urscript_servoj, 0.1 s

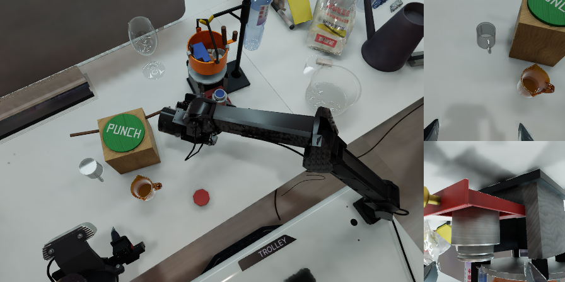R joints 43 142 129 -72 57 -93, 456 -77 96, 58 -58 -58, 72 70 1, 60. L joints 3 37 47 -47 4 1, 236 311 206, 77 -1 -64, -1 -100 1, 59. Camera 117 126 771, 32 -18 -93, -48 -87 1
servoj([0.7538, 2.4804, 2.2575, -1.2572, 1.0000, -1.6280]) # right
rq_move(77) # right
servoj([0.0448, 0.6518, 0.8139, -0.8244, 0.0721, 0.0226]) # left
rq_move(79) # left

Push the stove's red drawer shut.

servoj([0.7582, 2.4918, 2.2814, -1.3081, 0.9884, -1.5927]) # right
rq_move(76) # right
servoj([0.0536, 0.6530, 0.8193, -0.8285, 0.0388, 0.0068]) # left
rq_move(76) # left
